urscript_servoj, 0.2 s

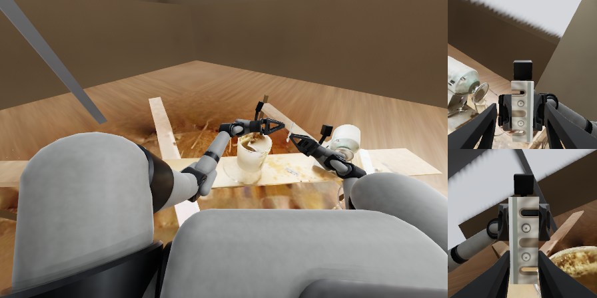R joints 18 28 30 -114 55 33 -76, 488 -241 320, 46 84 29, 84 -31 -44, 27. L joints -18 -7 -20 -78 26 30 -76, 524 -194 355, -22 -95 24, -85 30 44, 46. Torso joints 680. Base. Camera 63 58 679, 69 0 -72, 0 -100 0
servoj([0.3123, 0.4914, 0.5272, -1.9936, 0.9538, 0.5722, -1.3179]) # right
rq_move(179) # right
servoj([-0.3207, -0.1278, -0.3558, -1.3667, 0.4452, 0.5278, -1.3211]) # left
rq_move(124) # left
set_torso([0.680])
set_base([0.000, 0.000, 0.0000])

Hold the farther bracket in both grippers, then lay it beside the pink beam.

rq_move(255) # right
servoj([-0.3194, -0.1278, -0.3572, -1.3667, 0.4452, 0.5278, -1.3203]) # left
rq_move(125) # left
set_base([0.000, 0.000, 0.0005])
